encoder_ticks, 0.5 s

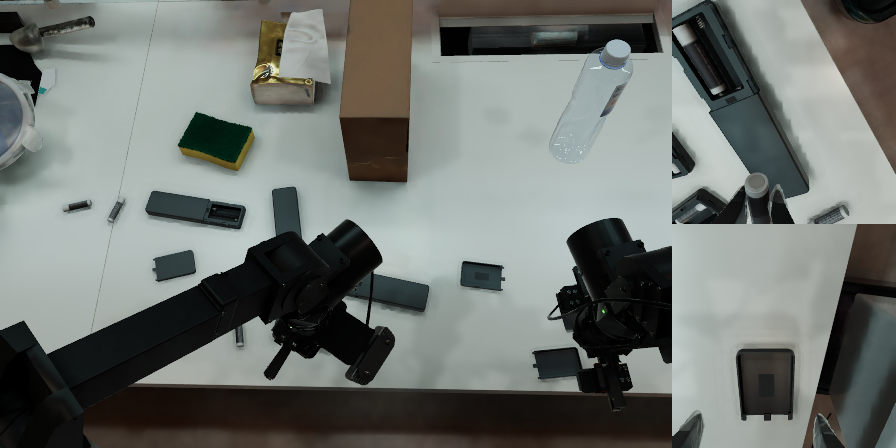R joints 14 80 47 -59 1 99, 205 -248 58, -2 0 -100, -99 -11 2, 55. L joints -47 96 69 -59 -7 77, 226 87 75, 8 3 -100, -83 55 -5, 9. Camera -1 4 864, 43 7 -90, 3 -100 -6
2213,2959,2585,1378,2059,3170,55,1514,3144,2834,1378,1973,2923,9

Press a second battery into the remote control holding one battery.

2213,2959,2585,1378,2059,3170,54,1438,3316,2986,1367,2018,2568,0
